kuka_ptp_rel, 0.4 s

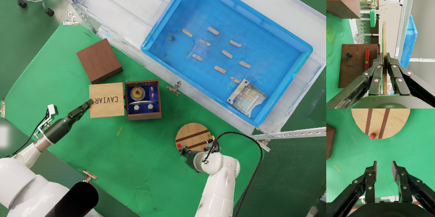R joints 139 -60 -127 60 -48 -79 127, 394 -206 189, -6 20 -98, -33 -93 -17, 29. L joints 8 58 24 -66 -29 68 4, 341 267 153, 98 -19 1, 0 1 100, 6. Camera 329 -141 1539, 13 10 -99, 60 -80 0

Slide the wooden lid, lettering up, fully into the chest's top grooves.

R: GRIP(29.5)
L: PTP_REL {A1 -2.04, A2 1.16, A3 0.72, A4 2.38, A5 0.57, A6 0.19, A7 -0.27}
L: GRIP(0.0)
